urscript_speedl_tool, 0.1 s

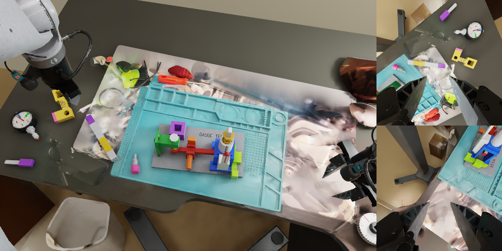R 330 667 206, -33 94 -4, -30 -6 95, 43. L -291 621 423, 0 100 -1, -68 1 74, 46. Camera 790, 0 88 48, 100 0 0

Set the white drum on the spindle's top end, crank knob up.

speedl(in_tool([-0.040, -0.052, 0.011, 0.05, -0.13, -0.04]), a=5) # right
rq_move(117) # right
speedl(in_tool([0.000, 0.000, 0.000, 0.00, 0.00, 0.00]), a=5) # left
rq_move(112) # left
